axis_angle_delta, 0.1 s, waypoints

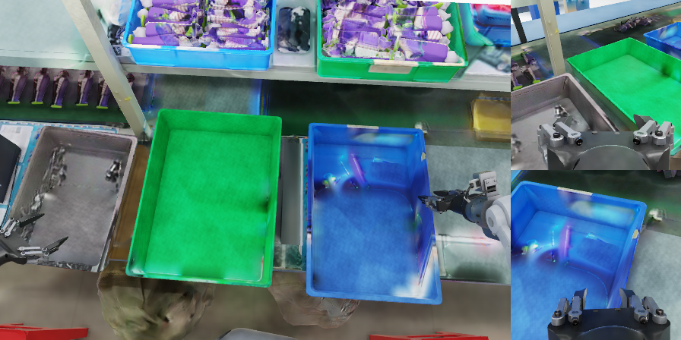R 583 -366 140, 45 29 -84, 44 -90 -7, 50. L 295 563 256, 71 -41 -57, -49 -87 1, 90. Camera 96 37 1227, 40 7 -91, 17 -99 0

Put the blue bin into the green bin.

right position: -3.3 -2.1 -0.9; rotation: 0.37 0.33 -0.87 11.6; gripper: 5.0
